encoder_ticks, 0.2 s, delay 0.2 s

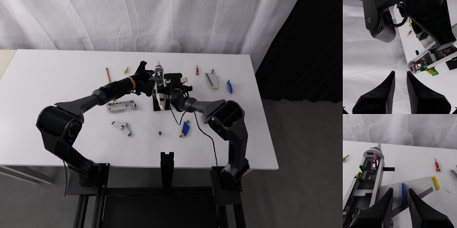R joints 35 111 -63 80 -30 -57, 432 -48 132, 85 9 -52, 11 -99 0, 25. L joints -26 92 -53 51 -17 43, 410 59 224, 73 -56 -40, -33 23 -92, 19. Camera -191 -29 918, 49 -1 -87, 2 -100 2
2450,3316,1336,2955,1703,1405,25,1750,3099,1440,2625,1851,2540,19

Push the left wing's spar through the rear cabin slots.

2474,3255,1371,3015,1689,1356,26,1750,3099,1440,2625,1851,2540,19
